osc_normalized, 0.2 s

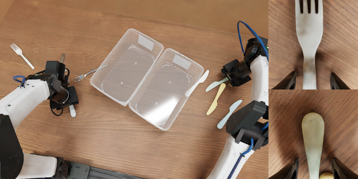R 508 -355 14, 4 0 -100, -78 -63 -3, 43. L 260 307 14, -1 0 -100, 52 -86 0, 44. Camera 148 2 748, 29 6 -95, 20 -98 0

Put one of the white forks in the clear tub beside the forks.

[0.000, -0.002, 0.000, 0.000, 0.000, 0.000, 1.00, 0.005, 0.001, 0.001, 0.005, -0.011, 0.000, 1.00]
